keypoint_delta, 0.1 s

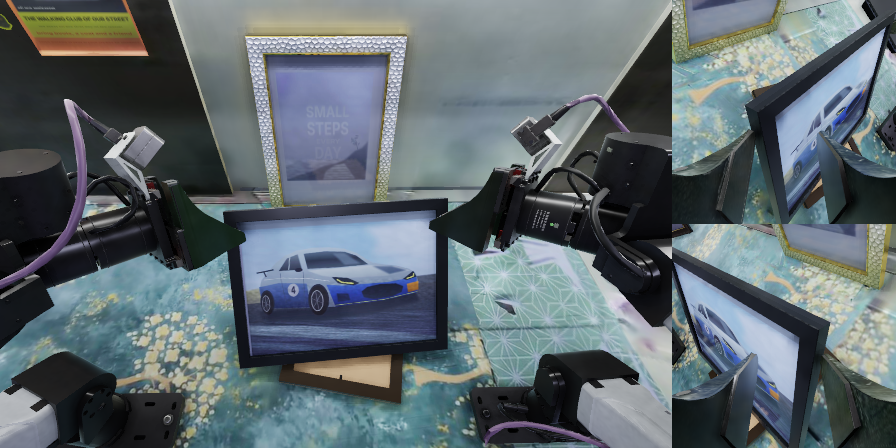R 163 353 297, -75 29 59, 65 45 61, 51. L -146 351 271, 71 29 65, 69 -46 -56, 51. Camera 548, 1 78 63, 100 -1 0

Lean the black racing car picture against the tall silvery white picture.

R495482474487471473465447492 L505478483510461481528436501
